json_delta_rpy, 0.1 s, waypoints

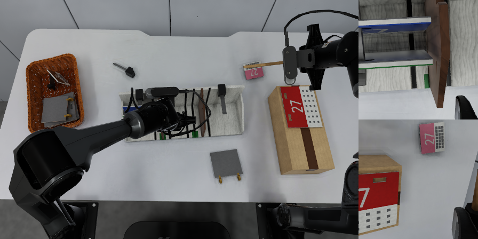R 405 -331 286, 49 5 -87, 86 12 50, 16. L 278 30 131, 27 1 -96, 5 -100 0, 23. Camera -5 3 877, 37 -1 -93, 0 -100 1

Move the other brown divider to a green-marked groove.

{"right": {"position": {"x": 0.4, "y": 0.0, "z": -0.8}, "rotation": {"roll": 0.1, "pitch": 0.0, "yaw": -0.2}, "grip": 0.00}, "left": {"position": {"x": 5.1, "y": -65.0, "z": 15.0}, "rotation": {"roll": 1.5, "pitch": -4.0, "yaw": 0.5}, "grip": 0.24}}
